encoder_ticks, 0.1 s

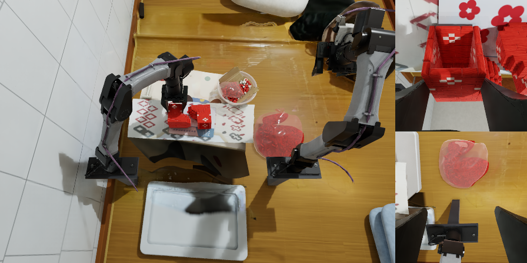R joints -12 85 110 -88 -6 -9, 271 -445 304, 46 1 -89, -1 -100 -2, 87. L joints -43 124 106 -78 5 -42, 240 125 81, -15 1 -99, -1 -100 -1, 62. Camera -240 6 991, 38 2 -92, 0 -100 -2
1912,3017,3304,1047,1982,1940,87,1561,3455,3249,1155,2110,1572,62

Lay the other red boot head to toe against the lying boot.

1912,3017,3304,1047,1982,1940,87,1548,3469,3266,1156,2113,1560,45
